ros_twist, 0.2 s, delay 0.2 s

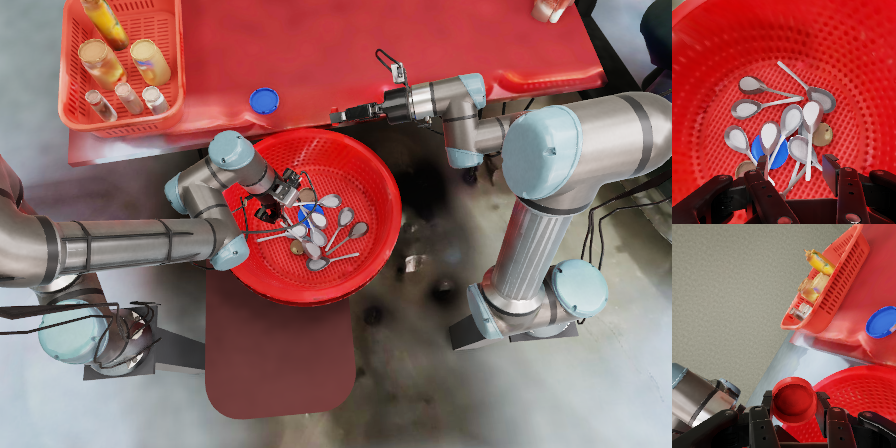R 434 -53 210, 4 96 -28, 51 -26 -82, 42. L 288 80 49, -3 -27 -96, -77 62 -15, 55. Camera -151 -7 1116, 34 -2 -94, -9 -100 -1

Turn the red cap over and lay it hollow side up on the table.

right_twist: {linear: {x: 0.261, y: -0.072, z: -0.104}, angular: {x: -1.00, y: 0.02, z: 0.01}}
right_gripper: {position: 0.002}
left_twist: {linear: {x: -0.001, y: 0.001, z: -0.111}, angular: {x: 0.01, y: 0.01, z: -0.01}}
left_gripper: {position: 0.055}
